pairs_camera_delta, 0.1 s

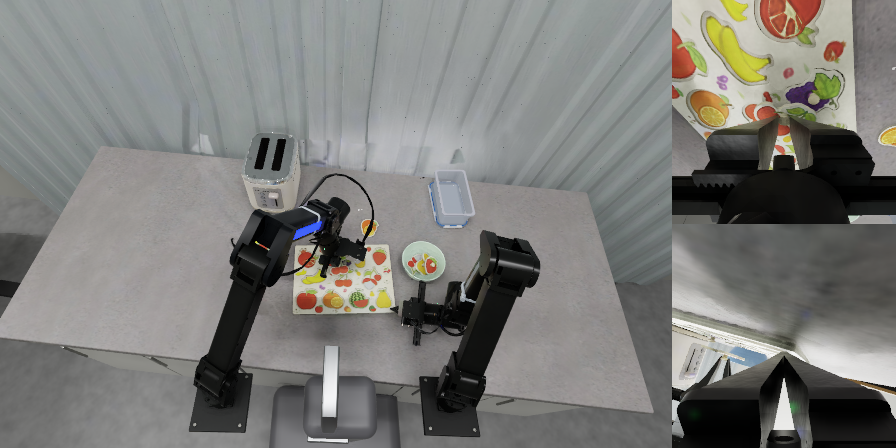R 167 243 1048, -80 2 60, -16 95 -25, 0. L 1 115 1087, 20 58 79, 28 -81 52, 11. Camera 1037, 2 -52 -86

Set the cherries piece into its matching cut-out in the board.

R: position x=+8 y=+8 z=+10 rotation rx=-1.4 ry=+4.1 rz=-1.9 | L: position x=+9 y=+13 z=-6 rotation rx=-0.2 ry=+6.4 rz=+4.7 grip=-11
